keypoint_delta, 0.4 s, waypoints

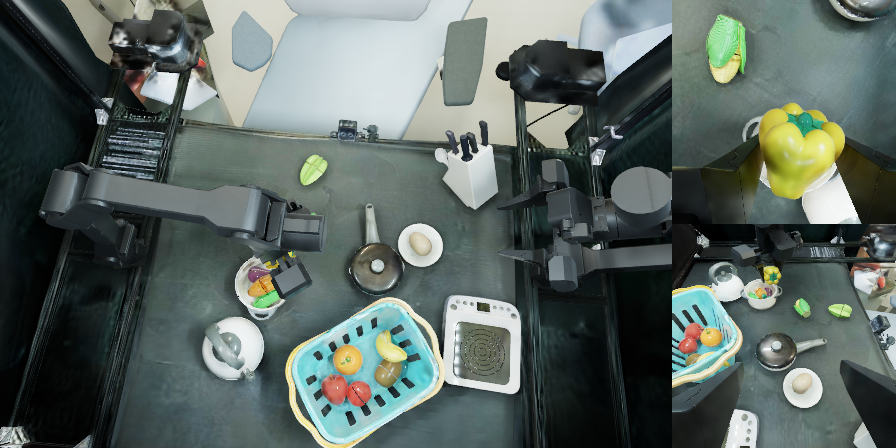R 266 627 193, -81 58 7, 9 -1 100, 69. L -104 792 191, 8 100 0, 49 -4 -87, 44. Camera 928, 0 95 31, 100 0 0

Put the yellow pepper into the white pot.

R500500500500500504500500495 L462514446486500498509501486
